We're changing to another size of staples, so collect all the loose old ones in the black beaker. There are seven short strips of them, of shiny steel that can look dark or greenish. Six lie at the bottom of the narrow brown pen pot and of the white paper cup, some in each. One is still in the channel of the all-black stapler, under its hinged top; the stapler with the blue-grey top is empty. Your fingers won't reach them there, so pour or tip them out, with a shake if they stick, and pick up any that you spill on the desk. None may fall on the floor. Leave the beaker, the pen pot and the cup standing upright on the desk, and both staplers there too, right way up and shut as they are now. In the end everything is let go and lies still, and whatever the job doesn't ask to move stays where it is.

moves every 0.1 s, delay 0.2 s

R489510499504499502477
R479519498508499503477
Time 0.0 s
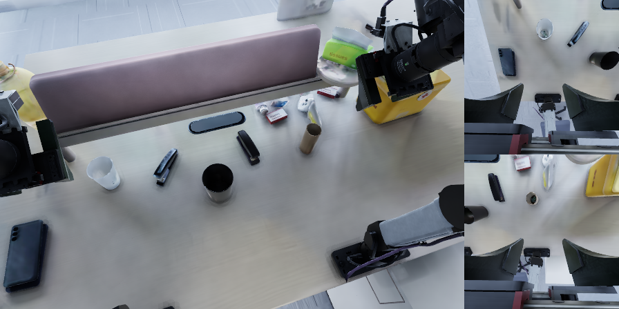C558 R580614354486588546596501528087 L412612305486587547596499529087

R471524496513499505486
R467516501519500506500
R468511507523502507500
R468511511523503507500
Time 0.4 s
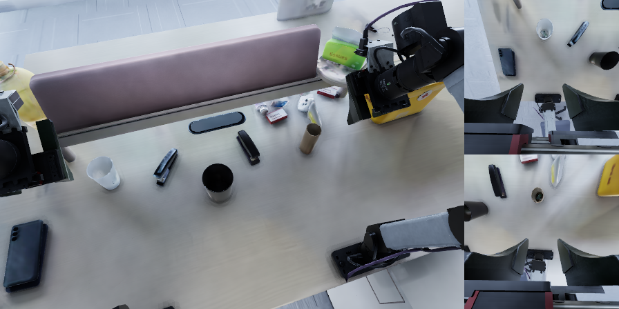C558 R573625349482586547595503532064 L412612305486587547596499529087

R469513513523503507500
R469512514523503508500
R469510514523504509500
R468508514523504509500
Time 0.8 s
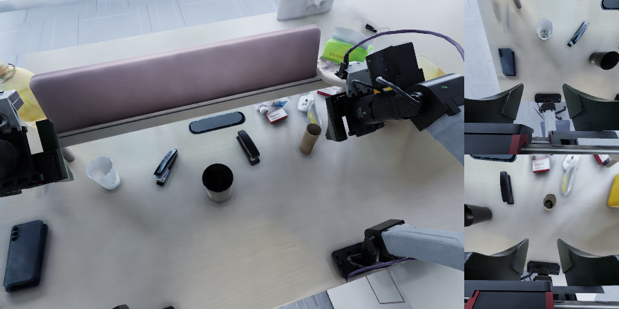C558 R562636347477578558593501536064 L412612305486587547596499529087

R467507514524504510500
R467506514524505510500
R467505514524505511500
R467503514524505512500
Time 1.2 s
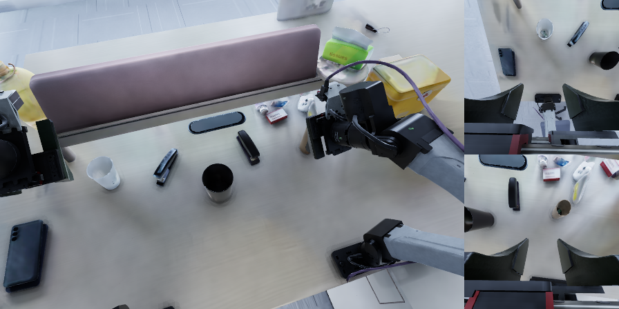C558 R552646346472568567592499539064 L412612305486587547596499529087

R467502514524505513500
R467501513524505514500
R465500514524505514500
R464501514523505514500
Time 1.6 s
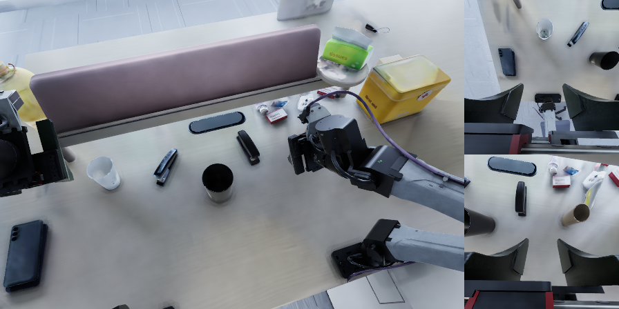C558 R542656345467556576591497541064 L412612305486587547596499529087

R464502513522505515500
R464500512522505516500
R474488512519505515500
R476484513518505516500
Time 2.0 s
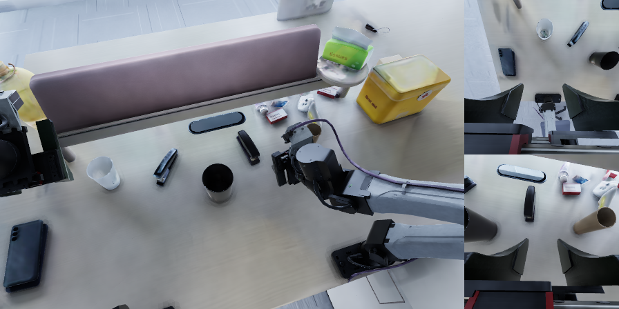C558 R533667344464544583590494543064 L412612305486587547596499529087

R477483513518505516500
R478492510516503513500
R485490507513503510500
R488484510512503510500
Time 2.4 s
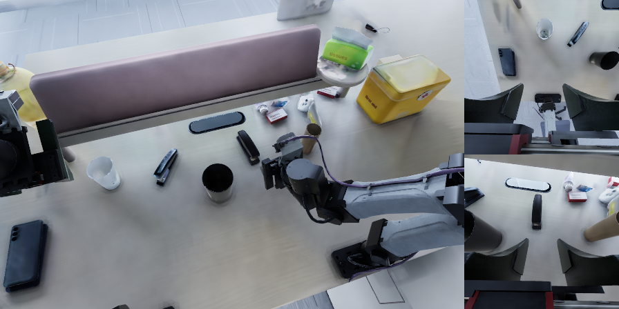C558 R526671345462532587591496541064 L412612305486587547596499529087

R489483511511503510500
R492491510509502507500
R494494508508502506500
R494492508507502506500
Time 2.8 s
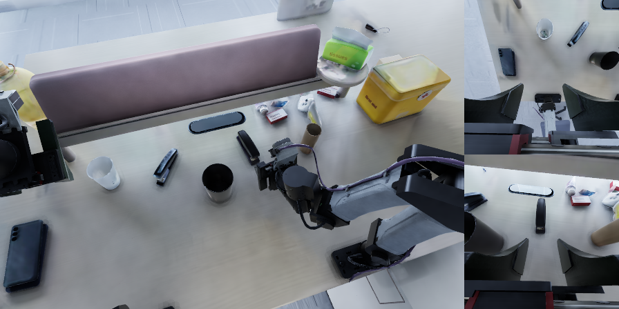C558 R523672347461524589591497540064 L412612305486587547596499529087

R495493507507502505500
R496494507507502505500
R496494507506502504500
R497491506505502504500
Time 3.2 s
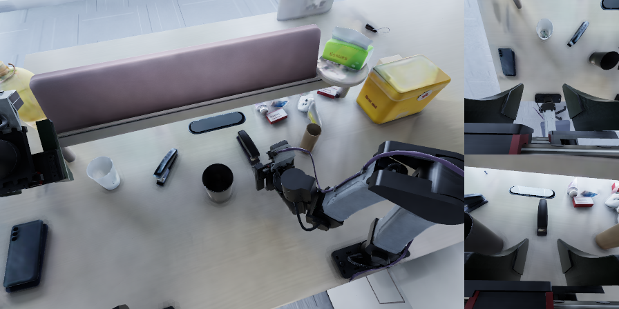C558 R521674349461521590591498541064 L412612305486587547596499529087

R498488506505502504500
R499488505504502504500
R499490504504502503500
R500492504503502502500
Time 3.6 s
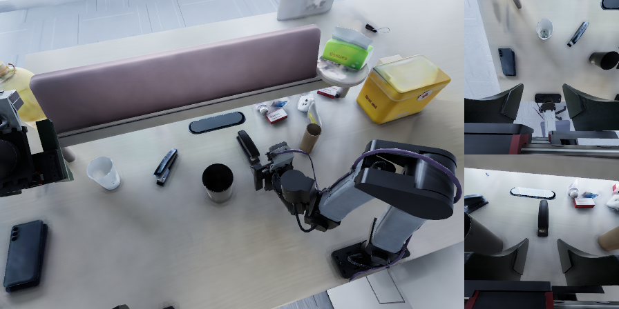C558 R520674349460518590591499541064 L412612305486587547596499529087

R500492504503502502500
R500494504503502501500
R500495502
R500497502
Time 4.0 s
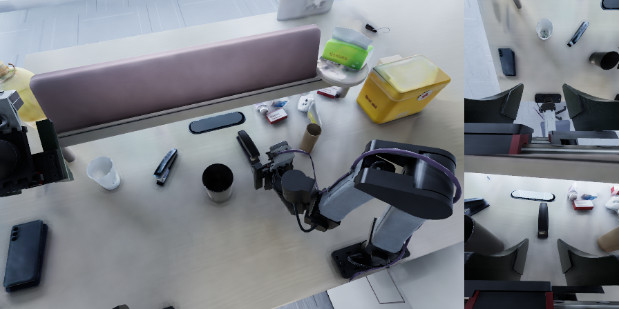C558 R521673350461516591592499540064 L412612305486587547596499529087

R499497501
R499498501
hold
hold
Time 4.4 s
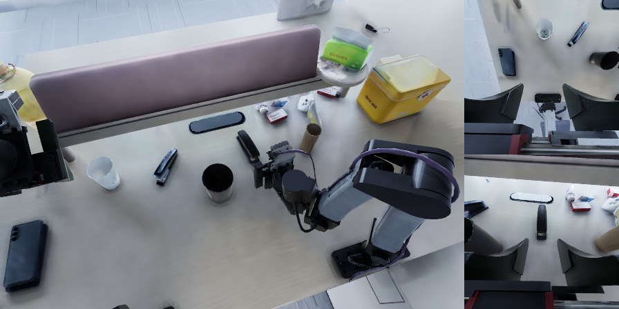C558 R521672350462515591592498539064 L412612305486587547596499529087

R498499500
R498499500
hold
R494506508
R491511514
R489514517
R493508512
R492503510500497502500
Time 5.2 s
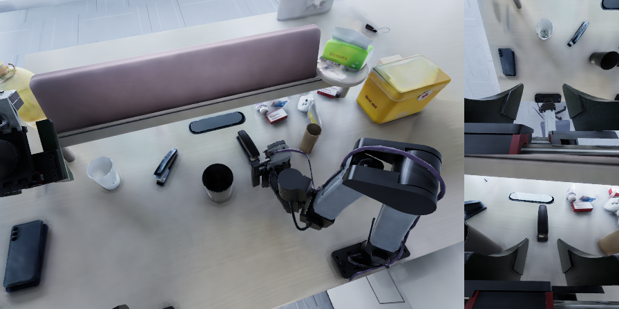C558 R519675354464516592593497537064 L412612305486587547596499529087

R491501509500497502500
R491503510500497501500
R493505508499497500500
R494505507499497500500
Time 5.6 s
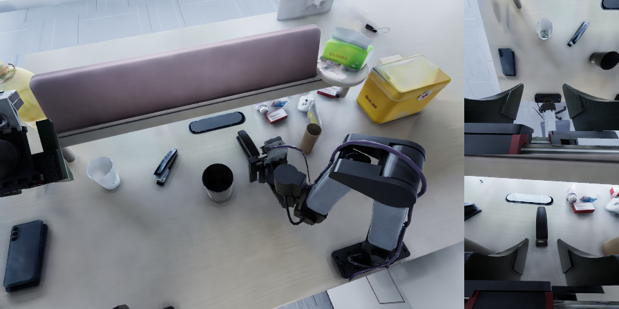C558 R518676357464514592593499536064 L412612305486587547596499529087

R494505507499497500500
R493506507499497500500
R494506506499497500500
R496506503499497500500
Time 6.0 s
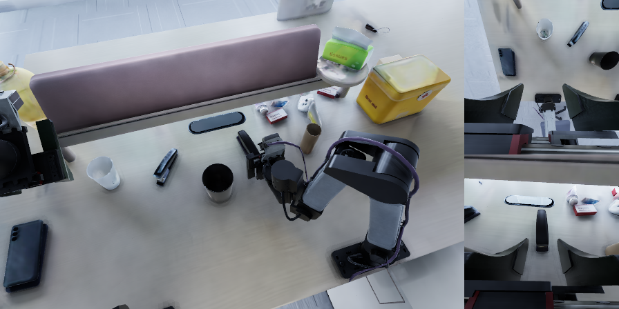C558 R516676360464514592593499536064 L412612305486587547596499529087

R497504501499497500500
R497503500499497500500
R497502500500497500500
R497502500
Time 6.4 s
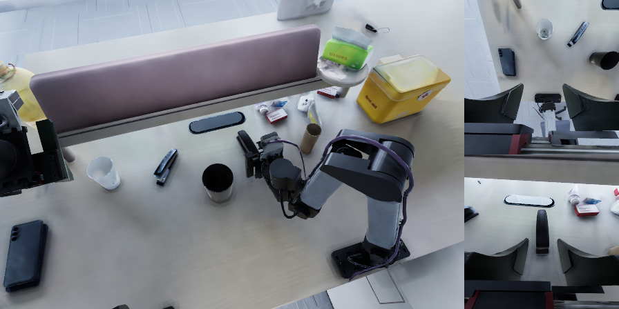C558 R516677361464515592593499537064 L412612305486587547596499529087

R498503500
R498502500
hold
hold
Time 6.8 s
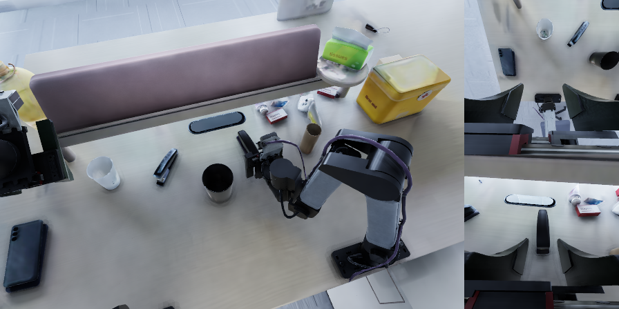C558 R515678361463515592592499538064 L412612305486587547596499529087

hold
hold
hold
hold
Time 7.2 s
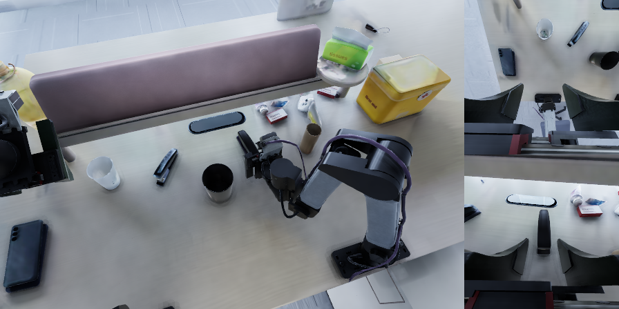C558 R515678361461514591592499539064 L412612305486587547596499529087

R501501500499500500460
R501501500500500500460
R501501500500500500460
R501501499500500500473
R500501499499500499473
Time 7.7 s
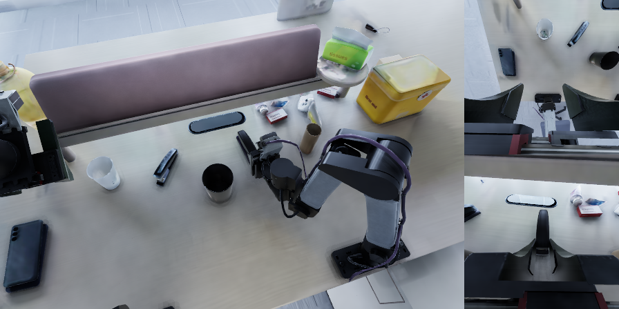C558 R515678361461514591592499539027 L412612305486587547596499529087

R500501499499500499473
R501494498492500496490
R501488497485500493490
R501484497478500490490
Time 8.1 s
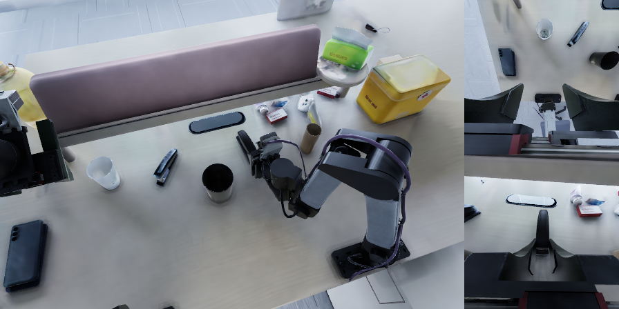C558 R515678361462515591592499539027 L412612305486587547596499529087

R501482497475501490490
R503487497473501489490
R506493494471501487490
R509496492470501486490
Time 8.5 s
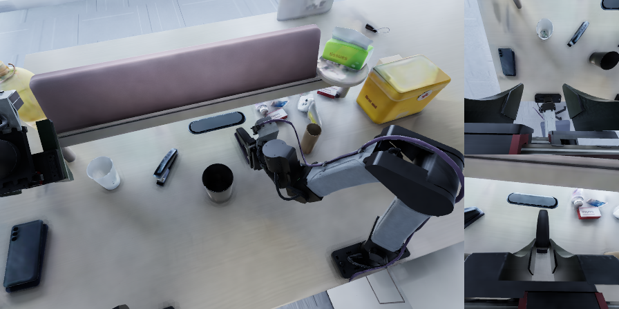C558 R513669363463534586592499540027 L412612305486587547596499529087

R509493491470501486490
R509489492471501487490
R508488493471501488490
R508495493470501486490
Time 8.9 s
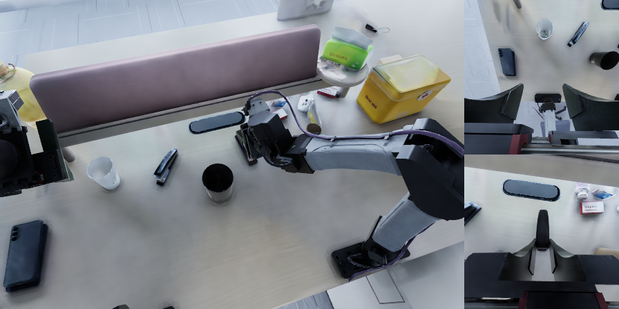C558 R512665365468559574592499540027 L412612305486587547596499529087

R510502490468501485490
R512506486475501488490
R515507482483501491490
R515506481489501493490
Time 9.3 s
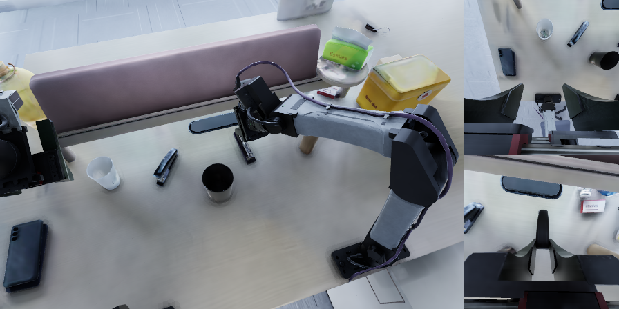C558 R510661369474577558592501540027 L412612305486587547596499529087

R511503486493501496490
R507499491496502498490
R505498494497502498490
R504497495
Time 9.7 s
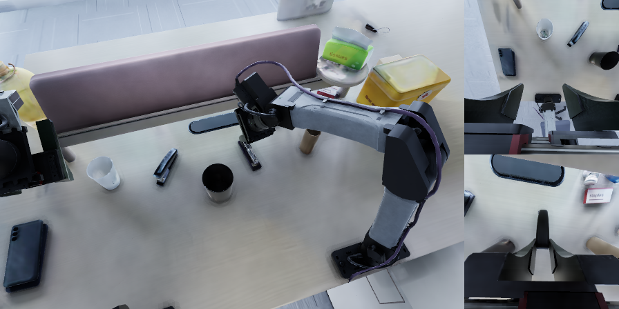C558 R513663365477583552591500541027 L412612305486587547596499529087

R503497496
R501498498
R500498499
R500498500
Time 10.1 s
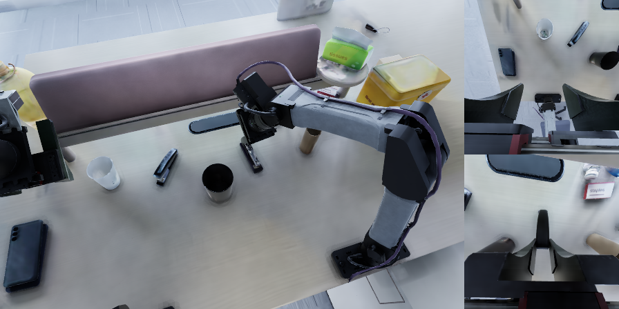C558 R514663364479584550592499539027 L412612305486587547596499529087

R500498501
R500498501
R500498501
R500498502
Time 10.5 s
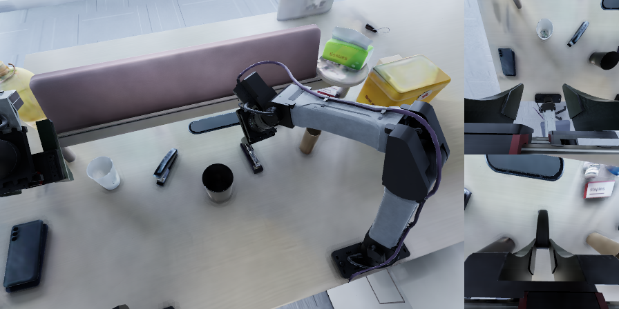C558 R514663364479584550592499539027 L412612305486587547596499529087

R500498502
R500498502
R500498502
R500498502
R500499502
R500499501
R500498501
R500499501
R500499502
R500499501
R499499501501500501540
R499499501501500501540
R499499501501500501540
R499499500500499501510
R499500499500499501505
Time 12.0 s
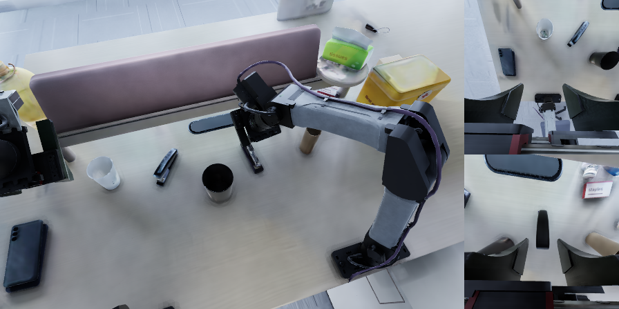C558 R514663364480584551592499539068 L412612305486587547596499529087

hold
hold
R500500498
R504508491506499503500
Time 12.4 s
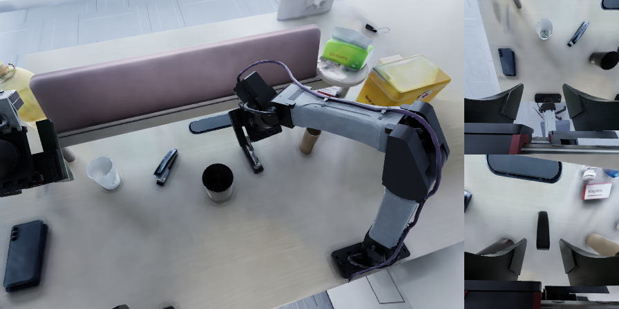C558 R514663365479583551592499539073 L412612305486587547596499529087

R507516483513499506500
R510522479519500508500
R503519484524500510500
R497516494527501513500
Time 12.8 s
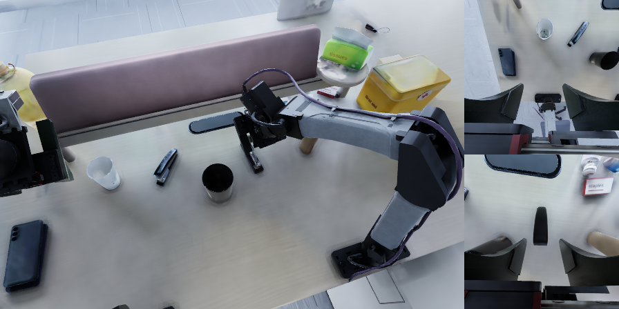C558 R518668358477579556592499540073 L412612305486587547596499529087

R496515499529502514500
R494514505529502515500
R491510509527502514500
R490503513524502514500
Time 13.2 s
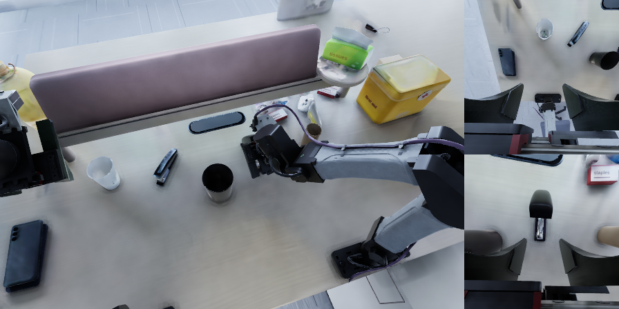C558 R521678351470563571591497541073 L412612305486587547596499529087

R490504514518503511500
R493507510513502507500
R495508507509502504500
R498510504507501502500
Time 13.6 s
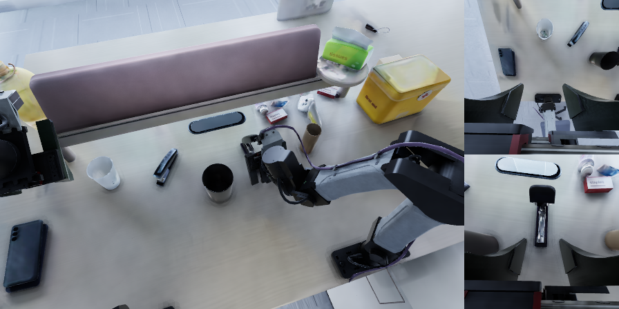C558 R519680353465545582592500540073 L412612305486587547596499529087

R501514502505501501500
R502517500504501500500
R503519499503501499500
R503516499
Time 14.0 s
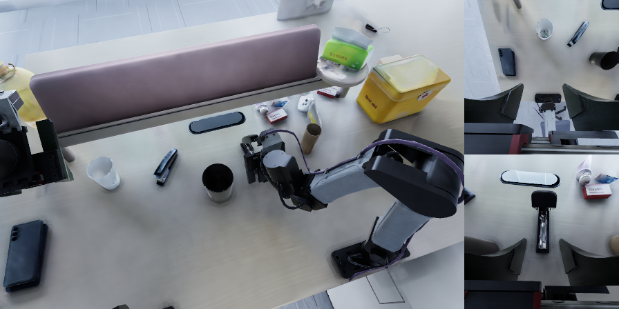C558 R518681355463538585592501539073 L412612305486587547596499529087

R503513499
R504512498
R505513497
R506515496500500496500
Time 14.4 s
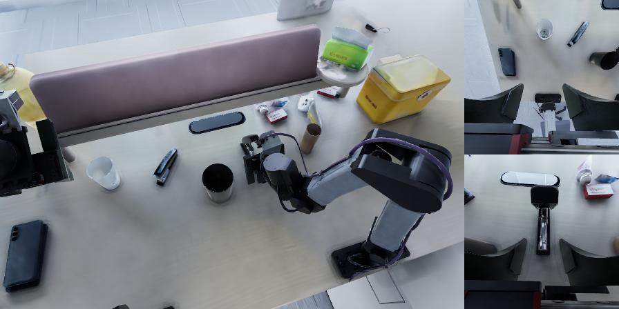C558 R517681356463535586592502539073 L412612305486587547596499529087

R506516496499500496500
R505513496499500496500
R502506498
hold
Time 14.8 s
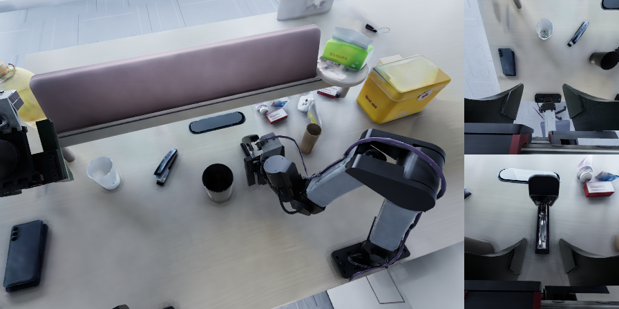C558 R518685355464537586592499539073 L412612305486587547596499529087

hold
hold
hold
hold
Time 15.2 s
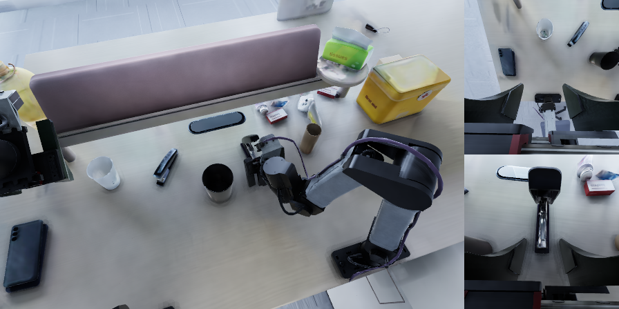C558 R518685355464537586592499539073 L412612305486587547596499529087

hold
R501501500500500500460
R501501500500500500460
R500500500500500500460
R500499501500500500465
R500499501500500500469
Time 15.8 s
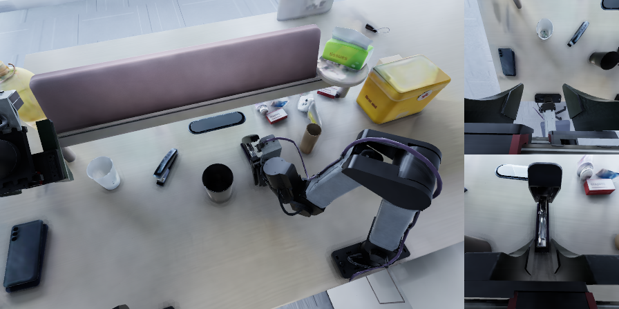C558 R518685355464537586592499539031 L412612305486587547596499529087

R500499500500500500469
R500499501500500500469
R500486501
R500472500
R499461500494497502490
R496451501489494505490
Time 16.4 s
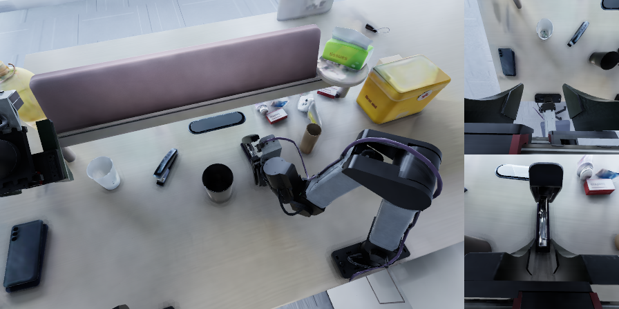C558 R519685354465538585592498539031 L412612305486587547596499529087

R491448501484491508490
R490451499479489509490
R490458492475487509490
R491462487473486508490
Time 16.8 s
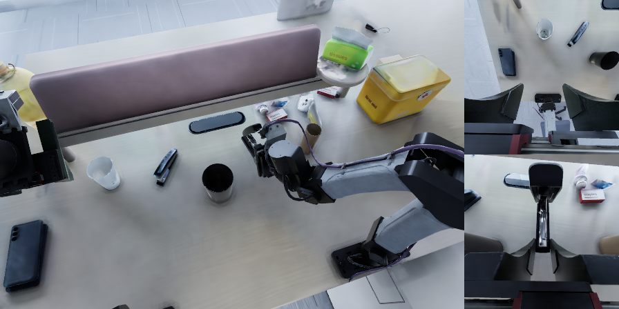C558 R519670356459545579590505543031 L412612305486587547596499529087

R490460483473485509490
R490456482473485510490
R489451480474485511490
R489447479474485512490
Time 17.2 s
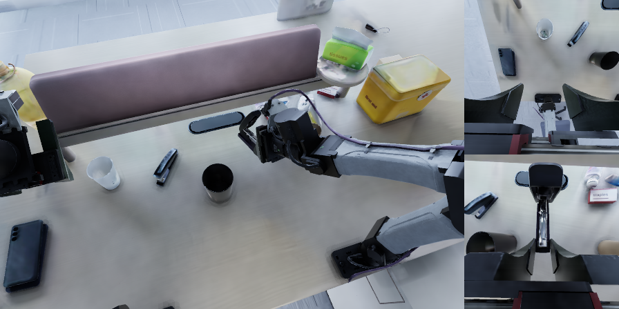C558 R518662355450561562585520549031 L412612305486587547596499529087

R487448475474485512490
R486452472473485511490
R483461466471485510490
R482468461470486509490
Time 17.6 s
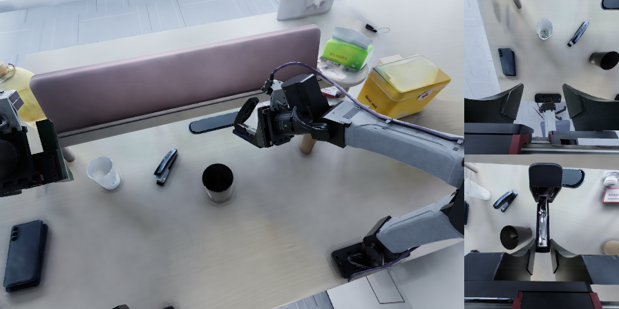C558 R515647354438566543576537553031 L412612305486587547596499529087

R480475456469486510490
R479477454470487510490
R476480452470487511490
R475480452471487511490
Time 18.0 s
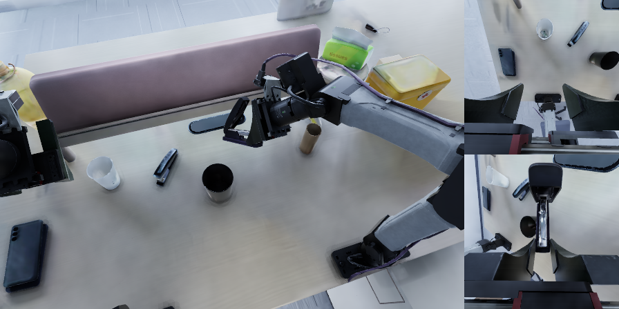C558 R510642346431570518568554549031 L412612305486587547596499529087

R479480461478489510490
R481478465479490510490
R482477469481491510490
R482477470481491510490
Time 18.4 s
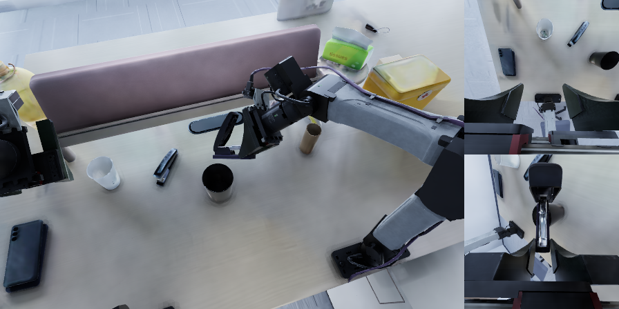C558 R505643337428569498562566543031 L412612305486587547596499529087

R485478473483492509490
R488482477484493508490
R491484482485494508490
R492486484486494508490
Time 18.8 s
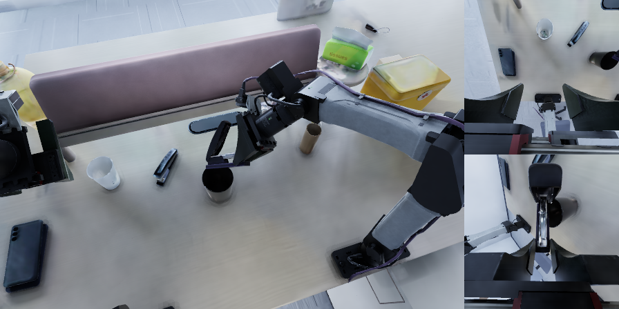C558 R501643332426565487557573538031 L412612305486587547596499529087

R492487485487494508490
R493488486487494508490
R493489486487494508490
R494490487487494508490
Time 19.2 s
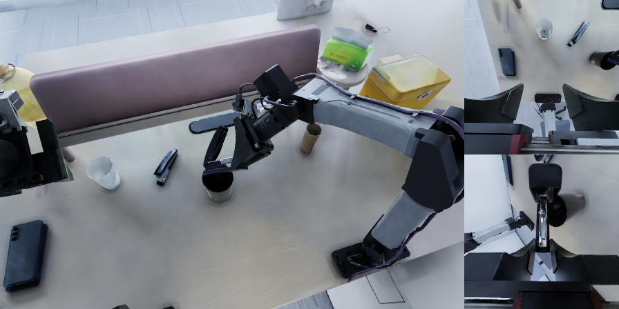C558 R500645330425563480555576534031 L412612305486587547596499529087

R495487489490495508490
R496485490491496507490
R496484491493497507490
R496484491493497507490
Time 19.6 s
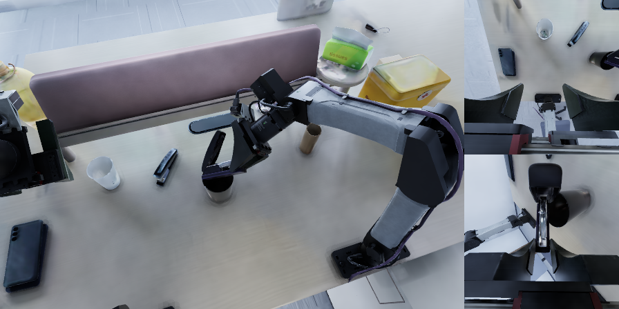C558 R499646329425561475553579532031 L412612305486587547596499529087

R497485492493497506490
R497485491493497506490
R498486492493497505490
R498488493495498504490
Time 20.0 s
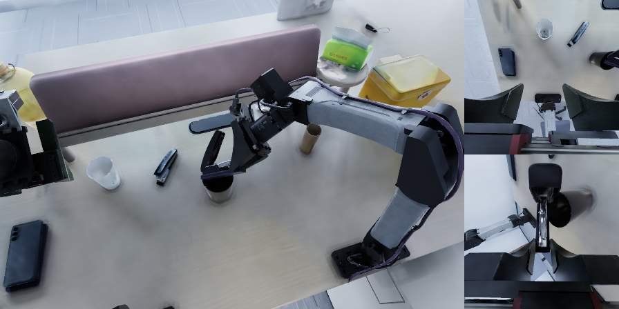C558 R499645328424559473551580531031 L412612305486587547596499529087

R498490495496499503490
R499493497498499502490
R499495499
R500496500
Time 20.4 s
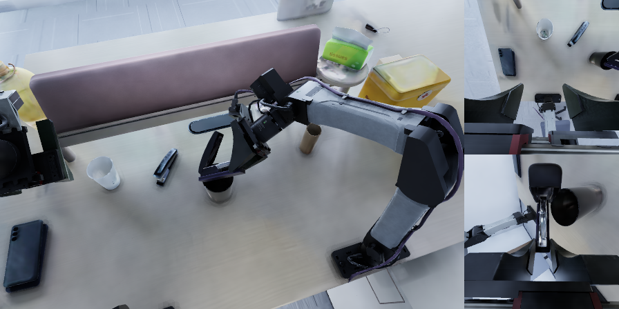C558 R498643327422555470548583528031 L412612305486587547596499529087

R500497500
hold
hold
hold
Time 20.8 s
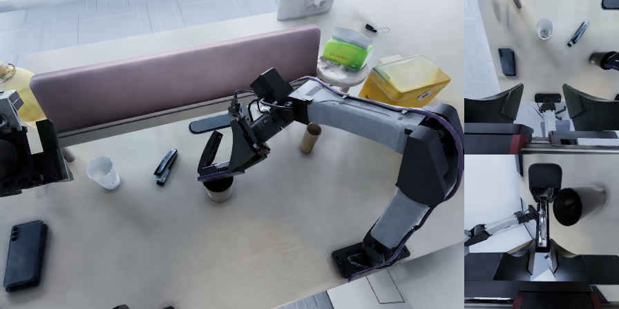C558 R498643327422554469547584528031 L412612305486587547596499529087

R499501496493504500490 L500508502502500501500
R498502493486508500490 L499515505505500502500
R497503491480511501490 L499520506507499503500
R498504491477512501490 L498515510511499504500
R497497495478513503490 L497511513514499505500
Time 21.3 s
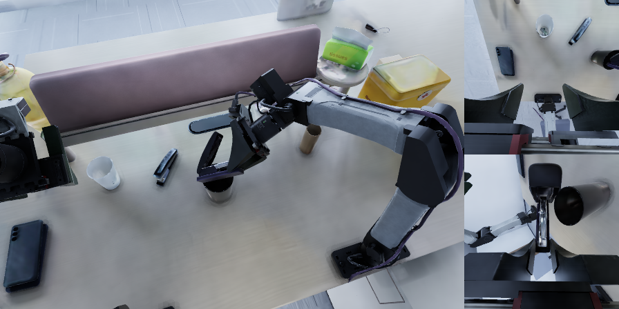C558 R498644325421552467550585516031 L412619304487588545596499529087

R496491499480513505490 L496511516514499505500
R497488501482513505490 L496512517514499505500
R498487503484512505490 L497512518514499505500
R498487503485511505490 L497512518515499505500
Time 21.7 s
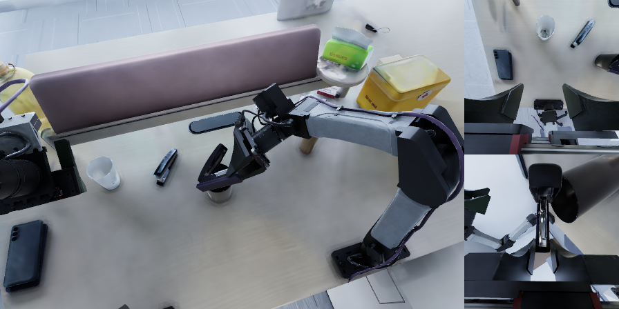C558 R497647323418545466552585488031 L412626305484584552596500529087

R499487503486511505490 L497510518515499505500
R500488503486510505490 L497509518515498505500
R500487503486510505490 L497509519515498505500
R500487503486510505490 L497510518515498505500
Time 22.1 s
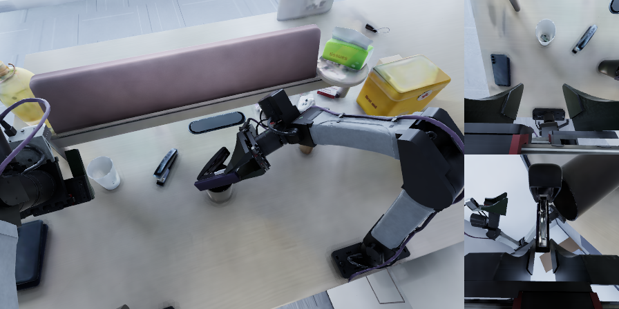C558 R496646324414539467549581468031 L412634307482579558595500530087

R500486503486511505490 L496509518515498505500
R500485503488510504490 L496508518515498505500
R501486504488510504490 L496508519516499505500
R501488503491508504490 L495508518516499506500
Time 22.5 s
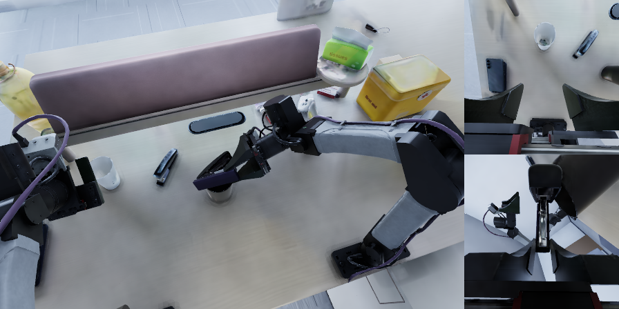C558 R496644324411533470544575450031 L412642310480574564595500531087

R502490502494507504490 L495507518516498506500
R502492502497505503490 L495506519516498506500
R502493501500504503490 L495505520516498506500
R503495501503502503490 L494505519516498506500
